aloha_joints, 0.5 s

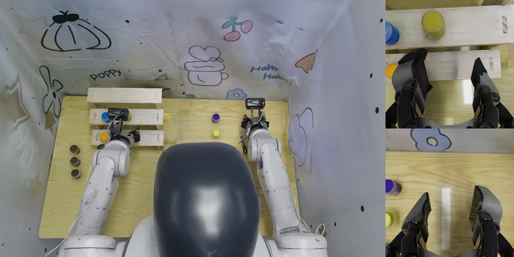R joints -76 -74 78 -102 -78 15 54, 524 -237 110, 76 -1 -64, 0 -100 1, 55. L joints 84 -67 -79 -119 71 16 -64, 457 240 159, 71 -5 -70, -7 -100 1, 55. Camera 28 10 1288, 36 -1 -93, -1 -100 0
[1.464, -1.173, -1.384, -2.079, 1.235, 0.277, -1.124, 0.45, -1.328, -1.292, 1.354, -1.781, -1.356, 0.268, 0.934, 0.45]

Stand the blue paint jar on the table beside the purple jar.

[1.420, -1.090, -1.609, -1.993, 1.073, 0.137, -1.157, 0.46, -1.328, -1.292, 1.354, -1.781, -1.356, 0.268, 0.934, 0.45]
